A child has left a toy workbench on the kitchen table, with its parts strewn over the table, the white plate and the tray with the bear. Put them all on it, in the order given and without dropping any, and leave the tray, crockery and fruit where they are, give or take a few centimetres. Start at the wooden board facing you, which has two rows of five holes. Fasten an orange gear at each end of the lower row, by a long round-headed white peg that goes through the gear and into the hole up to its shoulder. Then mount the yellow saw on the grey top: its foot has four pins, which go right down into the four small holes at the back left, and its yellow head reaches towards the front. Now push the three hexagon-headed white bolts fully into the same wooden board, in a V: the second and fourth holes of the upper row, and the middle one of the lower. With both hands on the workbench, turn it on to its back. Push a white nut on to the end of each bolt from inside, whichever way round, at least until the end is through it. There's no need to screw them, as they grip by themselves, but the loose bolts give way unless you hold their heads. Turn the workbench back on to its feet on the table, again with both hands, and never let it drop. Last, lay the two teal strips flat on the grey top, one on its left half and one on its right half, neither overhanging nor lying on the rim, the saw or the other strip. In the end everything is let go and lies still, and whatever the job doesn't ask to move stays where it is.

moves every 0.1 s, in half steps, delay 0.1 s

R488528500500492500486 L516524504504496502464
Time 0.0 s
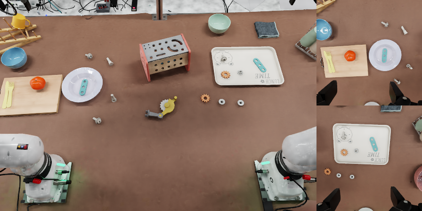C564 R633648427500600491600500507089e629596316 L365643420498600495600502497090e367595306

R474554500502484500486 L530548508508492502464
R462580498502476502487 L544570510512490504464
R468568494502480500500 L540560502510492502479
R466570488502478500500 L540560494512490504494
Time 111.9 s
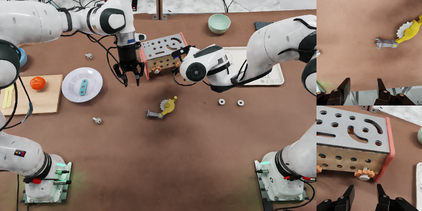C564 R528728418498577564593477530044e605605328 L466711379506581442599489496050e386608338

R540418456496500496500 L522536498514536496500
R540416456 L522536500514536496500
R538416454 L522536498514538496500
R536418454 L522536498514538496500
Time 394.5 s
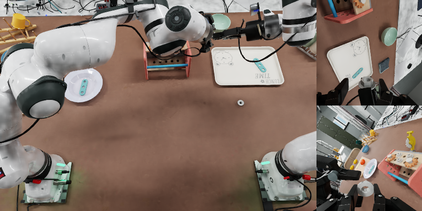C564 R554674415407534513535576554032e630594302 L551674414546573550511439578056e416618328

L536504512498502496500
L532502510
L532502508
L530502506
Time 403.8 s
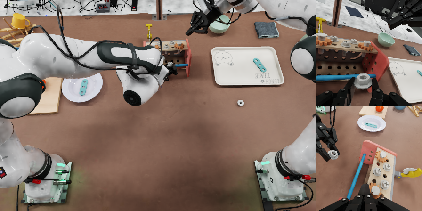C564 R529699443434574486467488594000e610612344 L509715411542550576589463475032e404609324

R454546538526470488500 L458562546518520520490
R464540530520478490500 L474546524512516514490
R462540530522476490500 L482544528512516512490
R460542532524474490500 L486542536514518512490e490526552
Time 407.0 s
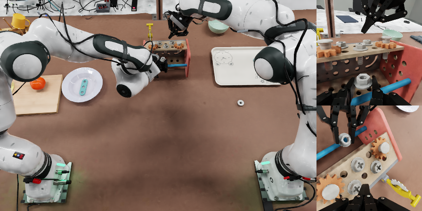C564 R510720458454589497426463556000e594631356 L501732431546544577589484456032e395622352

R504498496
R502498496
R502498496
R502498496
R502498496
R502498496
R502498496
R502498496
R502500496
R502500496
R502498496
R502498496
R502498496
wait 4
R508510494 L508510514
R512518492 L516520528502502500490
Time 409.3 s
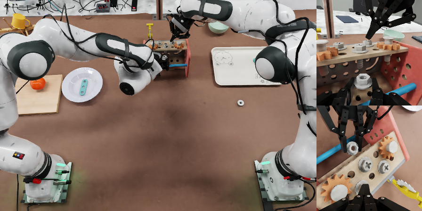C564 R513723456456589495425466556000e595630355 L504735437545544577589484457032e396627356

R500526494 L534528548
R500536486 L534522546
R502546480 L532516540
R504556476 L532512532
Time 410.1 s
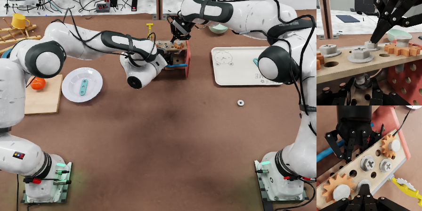C564 R514724456455589500426462555000e595628354 L508741449544543579590485458032e398639363

R504558474494498500500 L526506508
R504558474494498500500 L524506508
R504558474494498500500 L524508508
R504558474494498500500 L522508506
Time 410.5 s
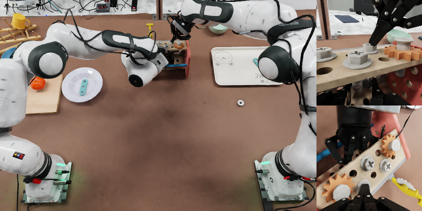C564 R514724456455589500426462555000e595627354 L510741451545543578589485458032e398642364

R504558474494498500500 L518506502
R504558474494498500500 L516504498
R504558474494498500500 L514502494
R504558474494498500500 L514500492
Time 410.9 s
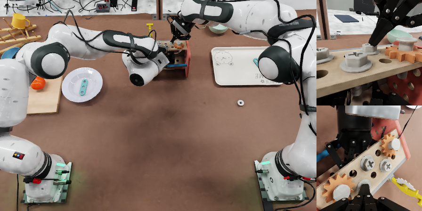C564 R514724456454589500426462555000e595627354 L511742453545543578589485458032e399644365

R504558474494498500500 L512500490
R504558474494498500500 L512500490
R504558474494498500500 L510500494
R504558474494498500500 L506498496
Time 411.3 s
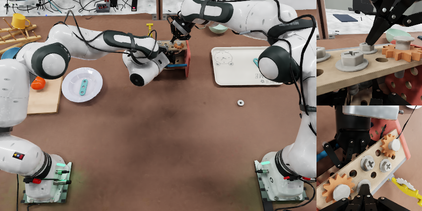C564 R514724456454589500426462555000e595627354 L512742452545544578589485457032e399644365

R504558474492498500500
R504558474492498500500
R504558474492498500500 L496498500
R504558474492498500500 L496498500
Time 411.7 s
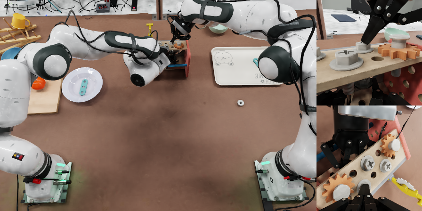C564 R514724456454589500426462555000e595627354 L513743452546544577588486456032e400644364

R504558474492498500500 L498496500
R504558474492498500500 L498496500
R504558474492498500500 L498496498
R504558474492498500500 L498496498
R504558474492498500500 L498496498
R504558474492498500500 L498496498
R504558474492498500500 L498496498
R504558474492498500500
R504558474492498500500
R504558474492498500500
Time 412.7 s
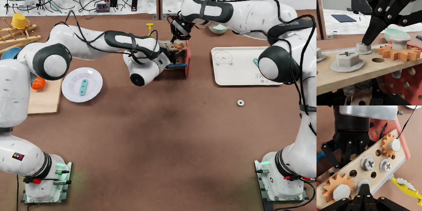C564 R514724456454589500426462555000e595627354 L513742452546543577588485456032e400644364

R504558474492498500500
R504558474492498500500 L498502498
R504558474492498500500 L498502498
R504558474492498500500 L498498500
R504558474492498500500 L498492502
R504558474492498500500 L498488504
R504558474492498500500 L498482506
R504558474492498500500 L496480508502500498490
R504558474492498500500 L496480508
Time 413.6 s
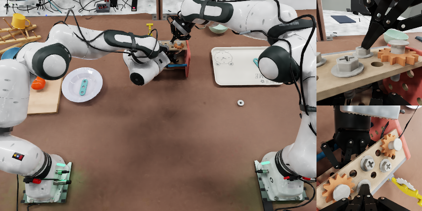C564 R514724456454589500426462555000e595627354 L513741452547543577588485455032e400644364

R504558474492498500500 L496486506
R504558474492498500500 L498494502
R504558474492498500500 L498494502
R504558474492498500500 L498494502
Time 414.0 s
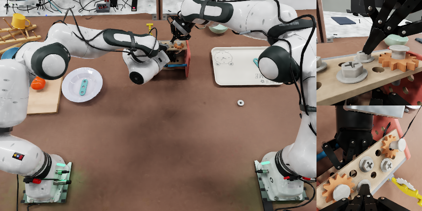C564 R514724456454589500426462555000e595627354 L513739453547542578588485455032e400643364

R504558474492498500500 L498494502
R504558474492498500500 L498494502
R504558474492498500500 L498488504506498498490
R504558474492498500500 L498484506508498496490
R504558474492498500500 L500478508512496494490
R504558474492498500500 L500474510514496494490
R504558474492498500500 L500474508512496496490
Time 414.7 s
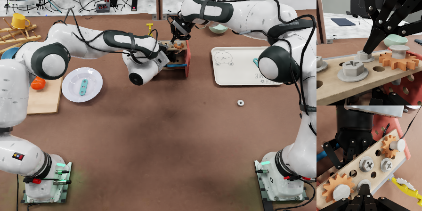C564 R514724456454589500426462555000e595627354 L513739453548540578588485455032e400643364

R504558474492498500500 L500474508510496496490
R504558474492498500500 L502474508508496496490
R504558474492498500500 L502474508506496498490
R504558474492498500500 L502474508506496498490
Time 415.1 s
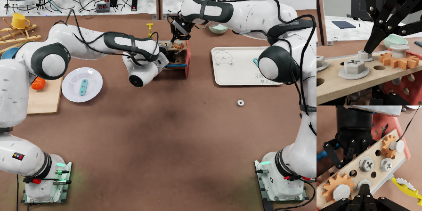C564 R514724456454589500426462555000e595627354 L513739453547538579588485455032e400643364

R504558474492498500500 L502474508506496498490
R504558474492498500500 L502480504
R504558474494498500500 L498496500
R504558476494498500500
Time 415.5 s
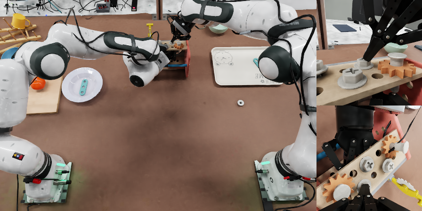C564 R514724455454589500426462555000e596627354 L513736454547535581588485456032e400642363

R504558476494498500500
R504558476494498500500
R504558476494498500500 L498498502500500502514
R504558476494500500500 L498498502500500502507
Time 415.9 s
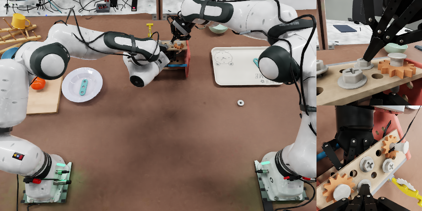C564 R514724455454589500426462555000e596627354 L513736454547535581588485456032e400642363

R504558476494500500500 L498498502500500502507
R504558476494500500500
R504558476492498500500 L494500506
R504558476492498500500 L494502508
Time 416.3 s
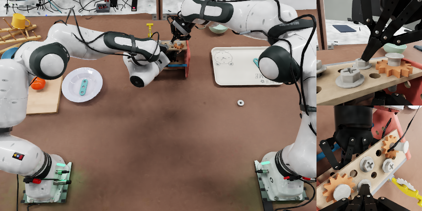C564 R514724455454589500426462555000e596627353 L513735453547535581588485455039e400642363

R504558476492498500500 L494502508
R504558476492498500500 L496502508
R504558476492498500500 L496502508
R504558476492498500500 L496502508
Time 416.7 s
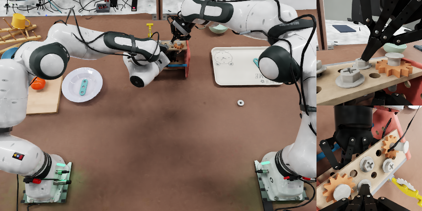C564 R514724455454589500426462555000e596627353 L513735453547535581588485455039e400642363

R504558476492498500500 L496502508
R502540484492498500500 L496516500494500502500
R502524490492498500500 L496530494490502504500
R500508498492498500500 L486530478486502506500
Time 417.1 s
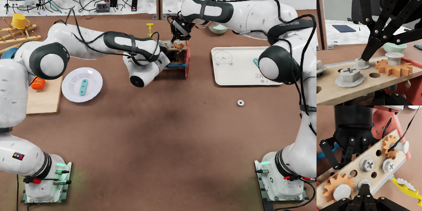C564 R514724455454589500426462555000e596627353 L513736453547535581588486455039e400642363

R498492504492498500500 L480528460484502506500
R494478514 L472516436486502504500
R490462528 L464506410488502504500
R488464530 L470504412488504502500
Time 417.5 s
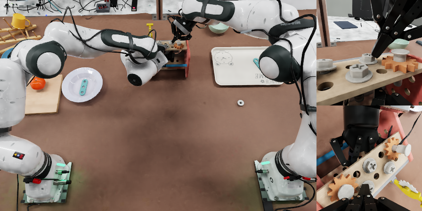C564 R515723454455589497425464555000e596627354 L510736453546540580589487456039e398640363

R488478526 L469494404488502500500
R490494522 L465484404488500498500
R490502518 L468488412490498496500
R504486508500504500540 L470486406492496496500
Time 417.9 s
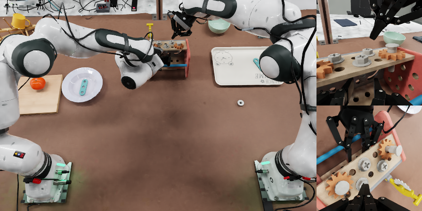C564 R514718456455589496425464555000e597627354 L504733442546543577588488454039e394629358

R518466500498504498540 L473484400492494496500e478442458
R530450490498504498540 L473486394492494498500e480444456
R546446468496504496540 L483486388492488498500
R560450450496504494532 L493486386494484500500
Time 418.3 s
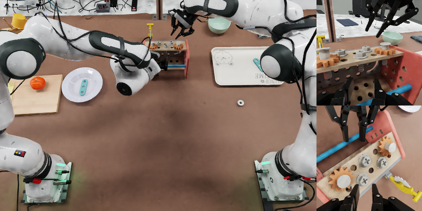C564 R516715456456590497425465556032e598626353 L500728431544544578589488456039e392621352

R572460432496504492519 L507484384496482502500
R580476420496504492507 L519480384498478504500
R586488412496504492500 L525476388498476506500
R586496412496506492500 L527472392498474506500
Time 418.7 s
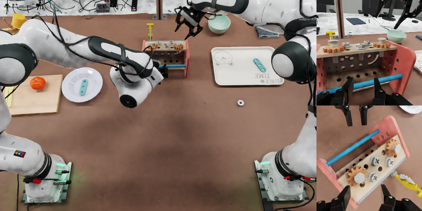C564 R525710450459591495425469558058e602618348 L499724417534546582594490467039e393614344

R588502414498506492500 L528470416498472506500
R586504418498506492500 L528468438496472506500
R584506422500504492500 L530472456496472506500
R584508422500504492500 L536472490494470506500
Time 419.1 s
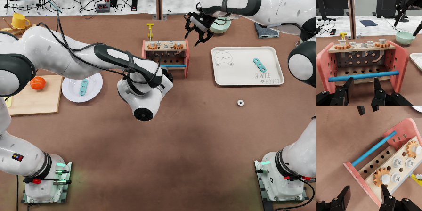C564 R535710441462592493425474560058e606611341 L499719407520546586598496480039e397611337

R584510424502504492500 L544472518494470506500
R582510424502506492500 L548478536492470504500
R582512426502506494500 L550502528490480500500
R582514424502506494500 L546526512490488498500
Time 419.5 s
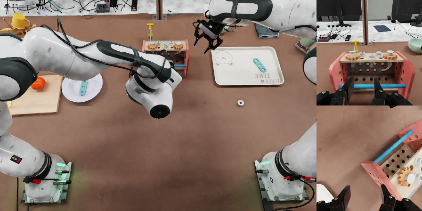C564 R548713430467594490424480562058e611605333 L499708409502545589600502497039e400612335

R582514426502504494500 L542542500490494496500
R582516426502504494500 L538544490490498496500
R582516428502504494500 L538538488490498496500
R580516430502504494500 L538532488492500496500
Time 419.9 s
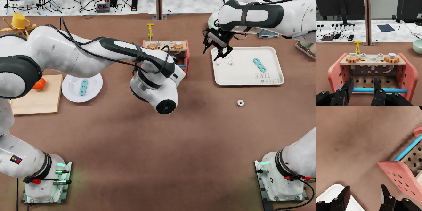C564 R559716420471595489425485564058e616601326 L500709412498546589600502501039e402614337

R580518430504504494500 L534526490494500496500
R578520430504504494500 L524522494
R578520430504504494500 L512514500
R578522430504504494500 L502506502
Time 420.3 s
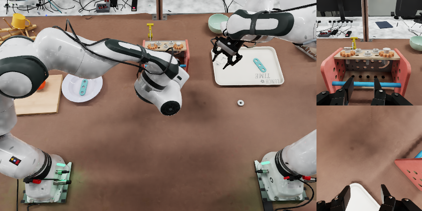C564 R568719412474596487426489566058e619598320 L504712410499548588600501500039e404616339

R578524432504504494500 L498498504
R576524434504504494500 L496494502
R574528434504504494500 L496492498
R574530434504504494500 L496494498
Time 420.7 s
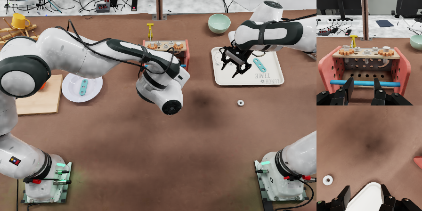C564 R581725402479597486426494567058e624596314 L505713411499549587600501501039e405618340

R572530436504504494500 L496494498
R570536438504504496500 L496494498
R568540440504504496500 L496494498
R562542446504504496500 L496494498
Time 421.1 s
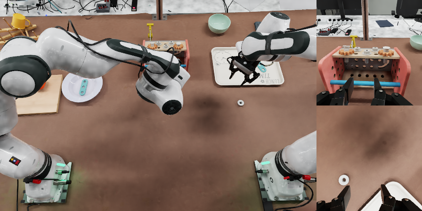C564 R591731393482597484427498569058e626595310 L505713411499549587600501501039e405618340

R548530460 L496494498
R538526468 L496494498
R532522474506498500500 L496496498
R530520478506498500500 L494498496
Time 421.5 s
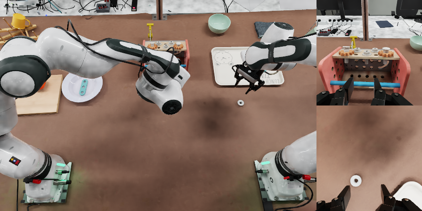C564 R597737387485597483429501570058e627595309 L505713411499549587600500501039e405618340

R528518480506498500500 L494502496
R526516484508498500500 L494502496
R524514488508498500500 L496502498
R522512490506498500500
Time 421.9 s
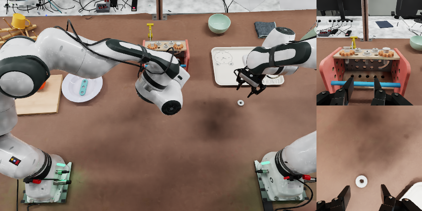C564 R600740384486597483429502571058e627595309 L505713410499548587600501501039e405617339

R520512490506498502500
R520512492506498502500
R520512492506498502500
R516510496506498502500
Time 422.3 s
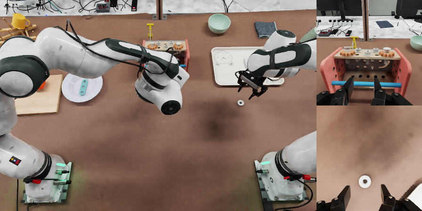C564 R602742382486597482429503571058e627595309 L504713410499548587600501501039e404617339

R512506498506498502500
R510504502506498502500
R510502502506498502500
R510502502506498502500
R510502502506498502500
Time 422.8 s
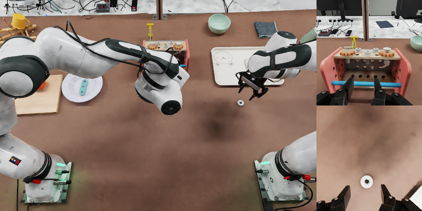C564 R603743381486597482429503571058e628595309 L504713410499548587600501501039e404617339

R508502500506498502500
hold
hold
R496494498
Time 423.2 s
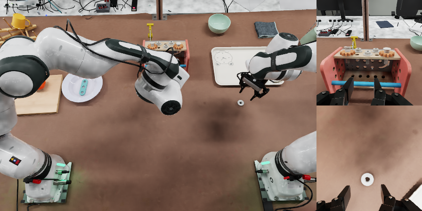C564 R604744382486598484428501570058e628595309 L504713410499548587600501501039e404617339

R496492500
R496492500
R496494498
R496498498
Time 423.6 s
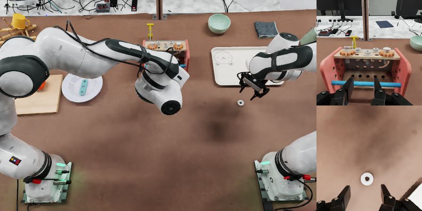C564 R604743382486598485428500570058e628595308 L505713410499549587600501501039e404617339

R496500498
hold
hold
hold
hold
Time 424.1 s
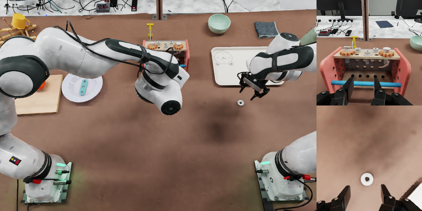C564 R604743382486598486429500570058e628595308 L505713410499549587600501501039e404617339

R496528496
R494550494
R496554494
R496564496
